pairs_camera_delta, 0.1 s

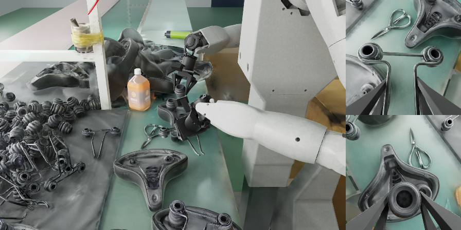R 35 -104 1270, -26 96 5, -85 -26 46, 50. L 44 66 1053, -26 40 88, 87 -30 39, 48. Camera 682, 0 -87 -49

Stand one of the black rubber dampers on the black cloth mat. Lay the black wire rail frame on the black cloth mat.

R: position x=-37 y=+0 z=-2 rotation rx=-0.2 ry=+3.1 rz=+1.7 grip=-41 | L: position x=-29 y=+4 z=-19 rotation rx=+0.1 ry=+2.1 rz=+1.2 grip=-43
